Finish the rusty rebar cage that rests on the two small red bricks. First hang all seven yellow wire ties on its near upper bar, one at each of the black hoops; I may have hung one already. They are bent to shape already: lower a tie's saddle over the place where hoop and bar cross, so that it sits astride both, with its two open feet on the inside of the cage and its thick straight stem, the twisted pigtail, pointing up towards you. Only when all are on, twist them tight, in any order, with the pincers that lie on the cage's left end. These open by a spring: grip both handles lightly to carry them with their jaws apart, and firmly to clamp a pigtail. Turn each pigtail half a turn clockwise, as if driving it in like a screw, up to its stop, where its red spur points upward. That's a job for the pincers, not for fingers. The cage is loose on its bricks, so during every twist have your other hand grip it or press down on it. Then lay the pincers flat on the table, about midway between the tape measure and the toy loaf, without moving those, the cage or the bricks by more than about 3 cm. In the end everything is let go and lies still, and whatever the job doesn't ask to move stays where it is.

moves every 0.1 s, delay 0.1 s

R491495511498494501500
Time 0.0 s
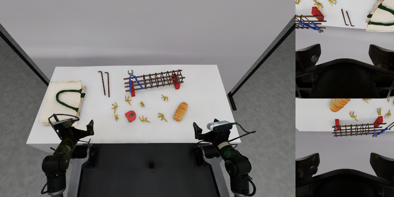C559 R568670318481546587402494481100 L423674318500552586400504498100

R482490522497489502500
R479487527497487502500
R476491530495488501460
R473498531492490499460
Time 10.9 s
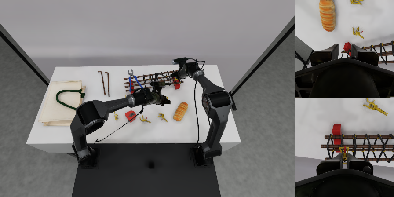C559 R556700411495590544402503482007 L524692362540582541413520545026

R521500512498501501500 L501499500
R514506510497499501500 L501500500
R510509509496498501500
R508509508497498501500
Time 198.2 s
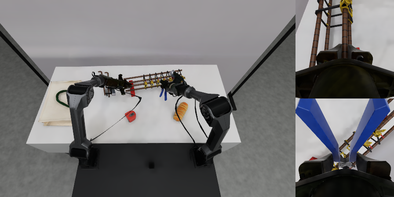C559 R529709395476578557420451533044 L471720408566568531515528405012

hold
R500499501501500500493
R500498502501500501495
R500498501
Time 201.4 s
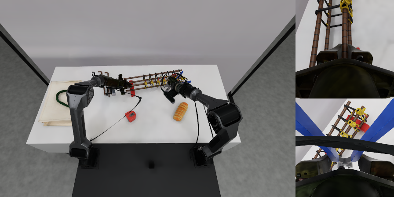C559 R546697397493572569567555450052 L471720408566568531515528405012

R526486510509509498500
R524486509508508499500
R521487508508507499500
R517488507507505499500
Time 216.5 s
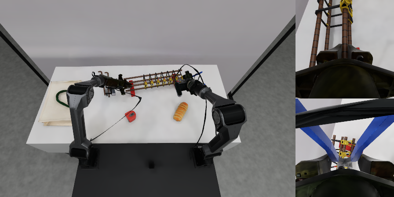C559 R568696402505569572535567434052 L471720408566568531515528405012

R508492503504496495500
R503495503503497498500
R499498504
R497500505
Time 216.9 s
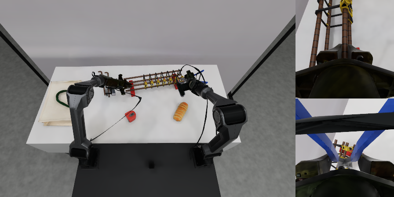C559 R570695403506567574540567437052 L471720408566568531515528405012

R497503506
R497504506
R497501505
R498498504
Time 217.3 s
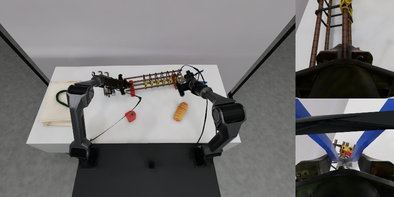C559 R570697404506567574540566437052 L471720408566568531515528405012

R498497503
R498497503
R498497502
R498498502
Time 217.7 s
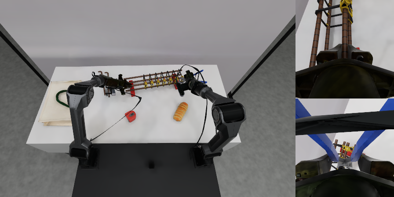C559 R569697404506566575540567437052 L471720408566568531515528405012

hold
hold
hold
hold
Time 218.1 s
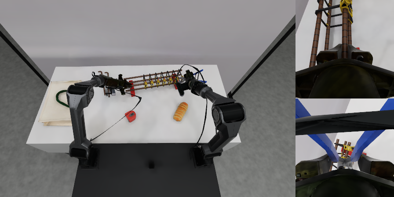C559 R569696405505566575540568438052 L471720408566568531515528405012

hold
R501501502
R501503503
R500506507
R499509509
R499507507
R499506506
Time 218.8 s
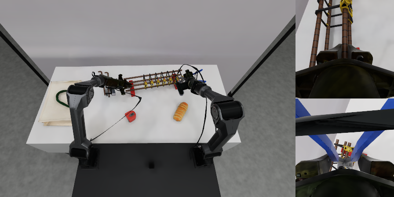C559 R569699407505566575540568438052 L471720408566568531515528405012

R499505506
R499506507
R499505505
R500505505
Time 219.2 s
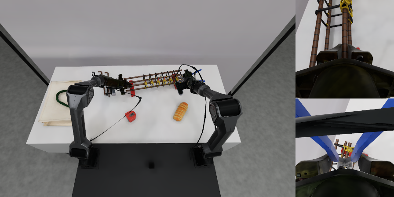C559 R568701409505566575540568438052 L471720408566568531515528405012

R500505505
R500505505
R500503503
hold
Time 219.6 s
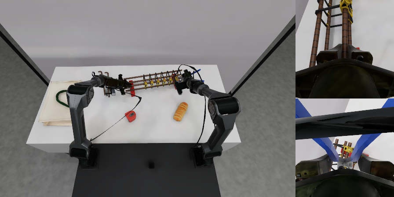C559 R568702411504566575540568438052 L471720408566568531515528405012

R501499500500501499490
hold
R501500500500501499460
R500500500500501499460
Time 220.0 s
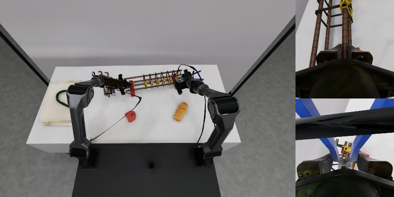C559 R568702411504566575540568438043 L471720408566568531515528405012

R500500499500501500460
R501500499500501500460
R502500500500501500460
hold
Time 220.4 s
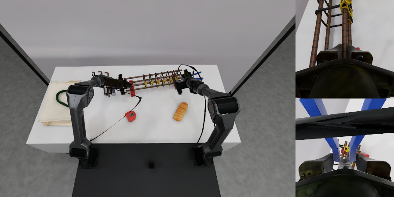C559 R568702411505566575540568438043 L471720408566568531515528405012

hold
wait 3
R501502498499506506490
R502504497498511512490
R503506496497516516490
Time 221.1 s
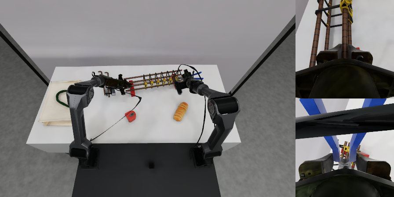C559 R568703410505567574533569436043 L471720408566568531515528405012

R503506495497517517490
R502506495497517518490
R501507495497517518490
R500507495497517518490
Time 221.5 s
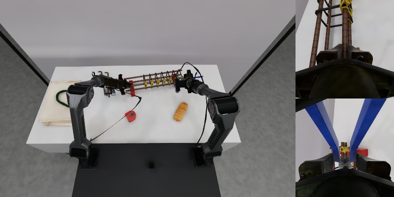C559 R569705408507571570506570429043 L471720408566568531515528405012

R500506495497517518490
R499507495497517518490
R498507495497517519490
R498507495497517518490
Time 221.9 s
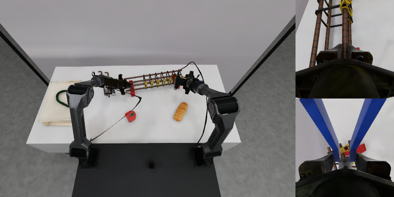C559 R569707406507574567482567428043 L471720408566568531515528405012

R498507495497517519490
R497506495497517519490
R497506495497517519490
R496506496498517519490
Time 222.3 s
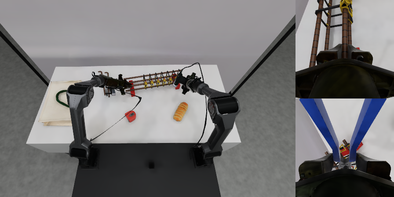C559 R568709403504579562451556433043 L471720408566568531515528405012

R496506496498517518490
R495506496498517518490
R495505496497518519490
R494505496497518519490
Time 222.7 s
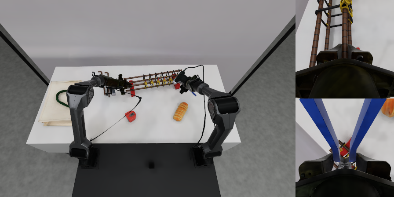C559 R566711402501581559430542442043 L471720408566568531515528405012

R494505497497518519490
R494505497498518519490
R494504497498518519490
R493504498498518519490
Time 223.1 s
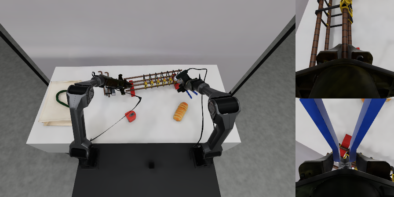C559 R563712400496583556413524457043 L471720408566568531515528405012

R494504498497518519490
R493503498497518518490
R493503498497518518490
R493503498497518518490
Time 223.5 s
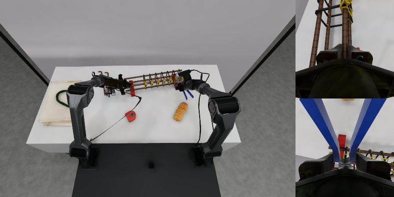C559 R560712399490584554403504476043 L471720408566568531515528405012

R493503499497518519490
R493502499497518519490
R493502499497518518490
R493502499497518518490
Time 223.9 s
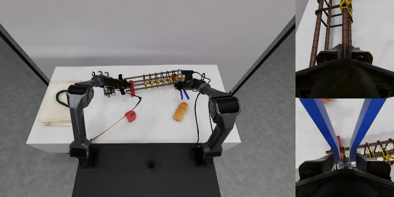C559 R557712399484583553401483496043 L471720408566568531515528405012

R493501500497518518490
R493501500497518518490
R493501500497518517490
R493500501497518517490
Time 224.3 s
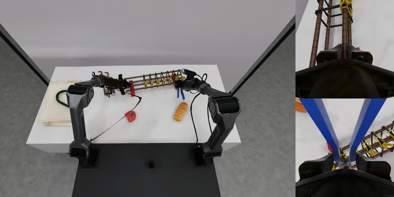C559 R553711399478582554408464517043 L471720408566568531515528405012

R494500501497518518490
R495499502497518518490
R495499502497518518490
R495499503497518517490
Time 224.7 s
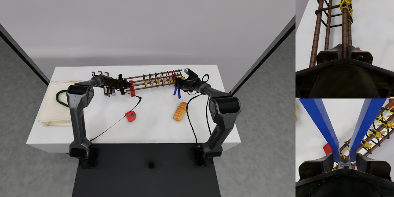C559 R551709400473579555422448536043 L471720408566568531515528405012

R495498503497518517490
R496498503497519517490
R496498504497519517490
R497497504497519517490
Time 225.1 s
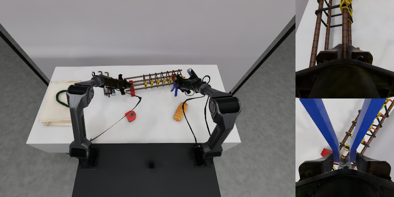C559 R548708402469575558443436552043 L471720408566568531515528405012

R497497504497518517490
R498497504497518517490
R498497504496518517490
R498496505496518518490
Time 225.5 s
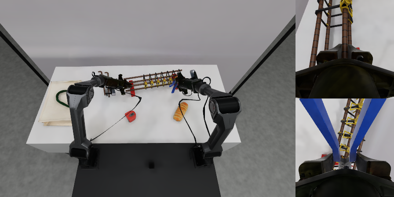C559 R547705403466571562468430563043 L471720408566568531515528405012

R499496505496519518490
R500498503498514512490
R501501502499508506490
R502502500499503501490
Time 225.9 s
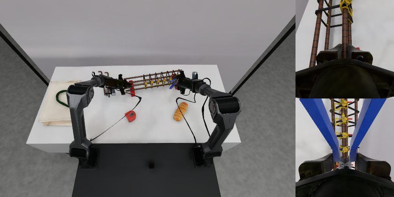C559 R546704405466568565490428569043 L471720408566568531515528405012

R503503499
R503503499
R503503499
R502503499
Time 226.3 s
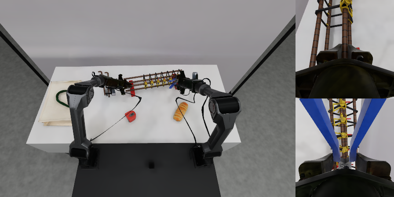C559 R546704405466568565490429569043 L471720408566568531515528405012

R502503499
R502502499
R502502499
R501502499
hold
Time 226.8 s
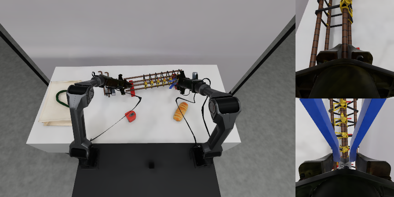C559 R546704405466568565490429569043 L471720408566568531515528405012

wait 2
R501501500500500500514
R500501500500500500505
hold
R499499501501500500493
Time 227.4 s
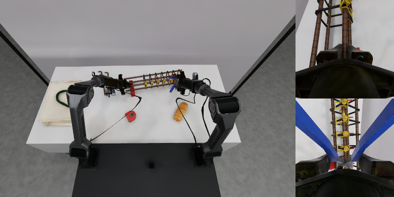C559 R547705405467569564490429570052 L471720408566568531515528405012

R499497501501500500495
R499497501
R499498501
R500493497501500500506
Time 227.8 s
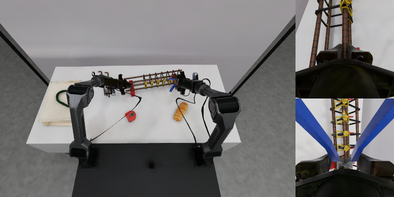C559 R547705405467569565490429570052 L471720408566568531515528405012

R502488493
R504480484
R505472477
R503478482508485485500
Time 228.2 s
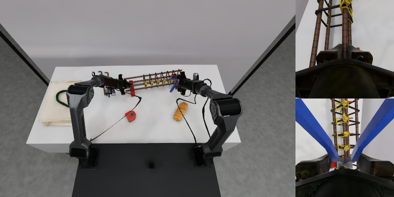C559 R548701401467569565490429570052 L471720408566568531515528405012

R501486490514470471500
R500494496519459460500
R500496498521456457500
R502496499523454455500
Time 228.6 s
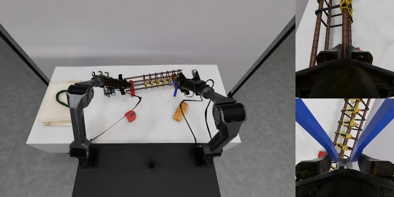C559 R548699398467569565443431545052 L471720408566568531515528405012

R502495500523454455500
R501495500523454455500
R501495500522455456500
R501495500523454455500
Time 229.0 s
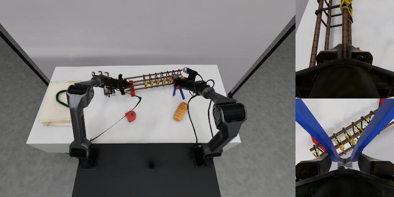C559 R549700397467569565407464490052 L471720408566568531515528405012

R501495500523454455500
R501495501523454455500
R501495501523454455500
R510495502516466462500
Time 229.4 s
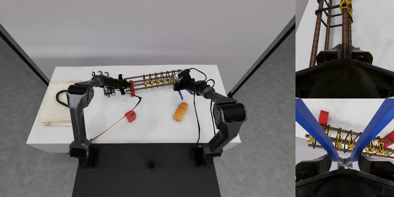C559 R550700397466569564421516441052 L471720408566568531515528405012

R519494504510478469500
R525493505505488475500
R528492506504493477500
R529492506505494478500
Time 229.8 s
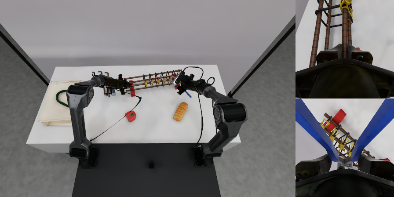C559 R556701398474574562446542427052 L471720408566568531515528405012

R529491506506495478500
R530489508507495478500
R530487509507496478500
R531487509508495478500
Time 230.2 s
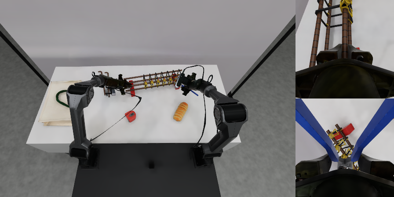C559 R564702398486577562464554424052 L471720408566568531515528405012

R532487510508495479500
R532486510508494479500
R531487509507493480500
R522488507506495486500
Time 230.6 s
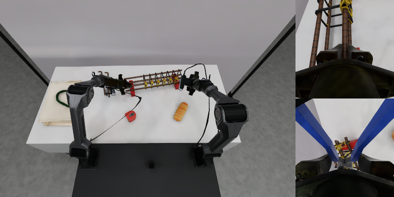C559 R573701400499576565484564425052 L471720408566568531515528405012

R519489506506495488500
R517490506506496489500
R518490506506496489500
R516490505505496491500
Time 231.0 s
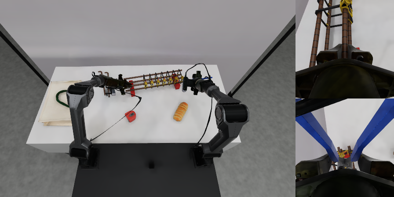C559 R579700401505574567497567426052 L471720408566568531515528405012

R510491505504497494500
R505494506504498497500
R502496508504499499500
R501498510504499499500
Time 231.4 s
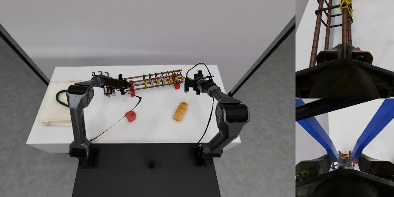C559 R581699402507573568502568427052 L471720408566568531515528405012

R501501510
R501501509
R500498508
R500495508
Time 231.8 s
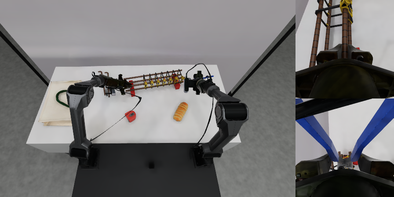C559 R581701403507573568502568427052 L471720408566568531515528405012

R500494507
R500494507
R500494506
R500494506
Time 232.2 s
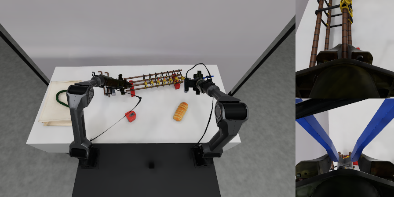C559 R581701403507573568502568427052 L471720408566568531515528405012

R500495505
R501496503
R501498502
hold
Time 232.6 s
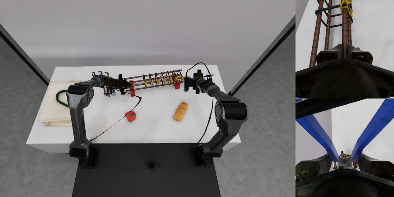C559 R581700405507571570502570429052 L471720408566568531515528405012

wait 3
R500502501
R500503502
R499506505
R498508508
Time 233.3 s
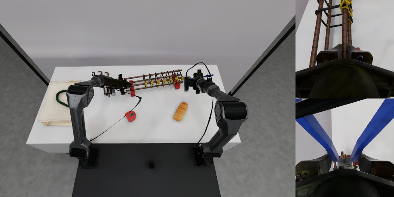C559 R581701405507571570502570429052 L471720408566568531515528405012

R498507507
R497506507
R497505507
R496505507
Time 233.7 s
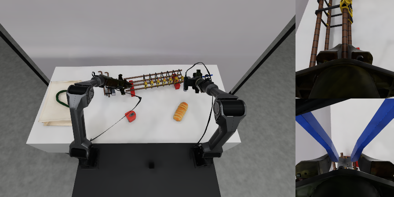C559 R581703408507571570502570429052 L471720408566568531515528405012

R496505506
R496505505
R496505506
R496504505
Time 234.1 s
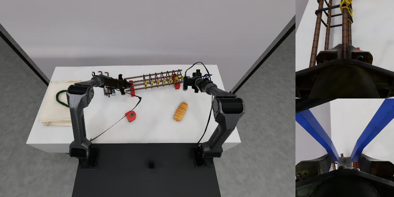C559 R582705409508571570501570429052 L471720408566568531515528405012

R497503503
R497501501
R497500501499500501490
R497500500
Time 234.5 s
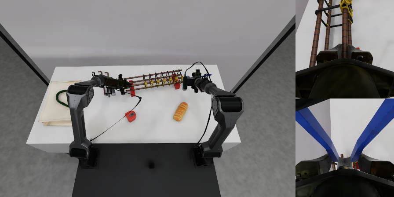C559 R581706410508571570501570429050 L471720408566568531515528405012

R497500500499499500460
R498501498499500500460
R499501498499500500460
R499501499499500500460
